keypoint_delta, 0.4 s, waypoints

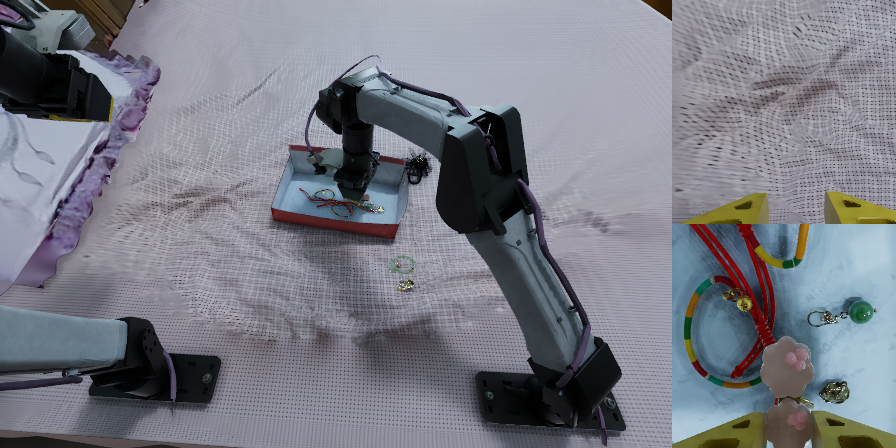R 33 505 451, 1 100 -1, 39 1 92, 17. L -345 237 369, 1 87 49, 100 2 -5, 22. Camera 548, -2 81 59, 100 3 0

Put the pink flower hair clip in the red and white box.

R504470497481501494504500517 L500500500505501499496500500
